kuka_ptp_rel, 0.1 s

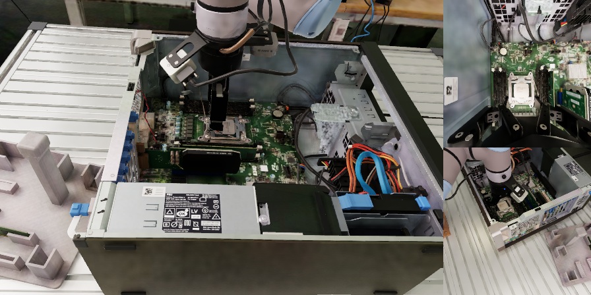R joints 53 -103 143 -130 -88 53, 326 -73 60, 0 1 -100, 100 0 0, 66. Camera 810 -105 492, -67 7 -73, 2 100 8

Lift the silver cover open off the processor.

PTP_REL {A1 -0.01, A2 0.27, A3 0.18, A4 -0.46, A5 0.00, A6 -0.01}
GRIP(64.8)
